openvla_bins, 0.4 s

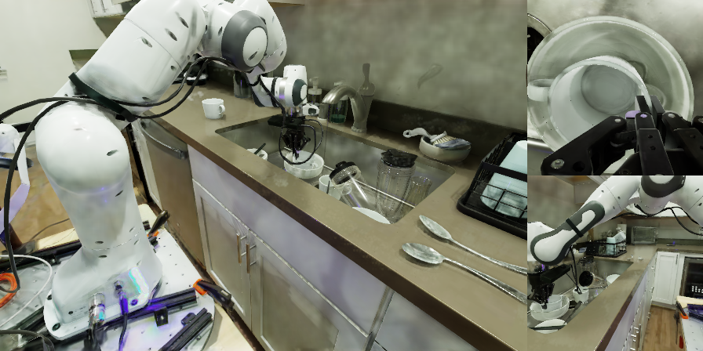R 134 -85 1061, 7 88 46, -76 -26 60, 7. Camera 345, 0 -87 -50

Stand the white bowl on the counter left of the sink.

128 128 128 127 127 127 67
